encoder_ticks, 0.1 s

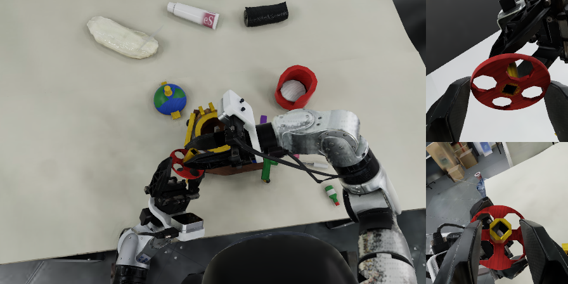R joints -65 -31 18 -6 80 67 24, 261 62 222, 0 97 -23, 89 -10 -44, 33. L joints -14 23 -7 2 49 -51 42, 255 71 209, 48 -43 76, 18 -80 -57, 60. Camera 94 49 686, 37 -5 -93, -13 -99 0
1306,1696,2248,1982,2963,2816,2317,33,1889,2307,1967,2072,2608,1466,2524,60

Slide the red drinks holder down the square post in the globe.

1307,1695,2250,1982,2961,2816,2318,31,1889,2307,1967,2072,2608,1466,2524,19
